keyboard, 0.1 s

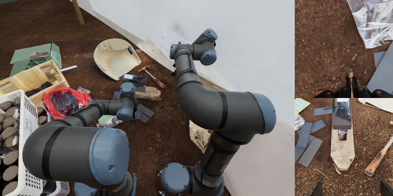R 171 642 734, -49 87 10, 20 0 98, 88. L -102 858 493, 0 100 -1, -18 1 98, 6. Camera 919, 0 79 62, 100 0 0

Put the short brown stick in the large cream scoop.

L> x6
